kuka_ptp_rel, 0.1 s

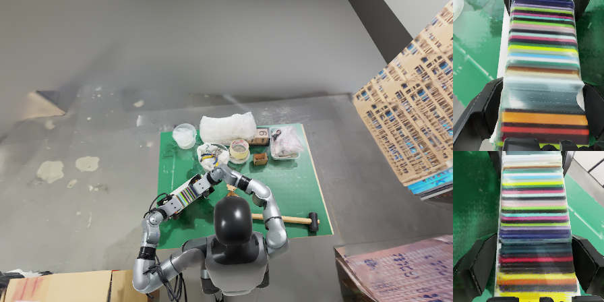R joints -96 -10 62 37 24 1 63, 264 165 39, -22 71 -67, 76 55 33, 68. L joints 38 65 51 -37 -35 21 -48, 213 237 36, 63 -44 -64, -75 -57 -35, 69. Camera -127 39 1052, 51 -2 -86, -4 -100 0

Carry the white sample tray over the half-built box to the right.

R: PTP_REL {A1 -0.19, A2 -0.33, A3 -0.26, A4 -1.68, A5 0.16, A6 2.01, A7 -0.82}
R: GRIP(28.1)
L: PTP_REL {A1 -0.41, A2 0.45, A3 0.80, A4 0.93, A5 -0.06, A6 -0.12, A7 -1.53}
L: GRIP(29.0)
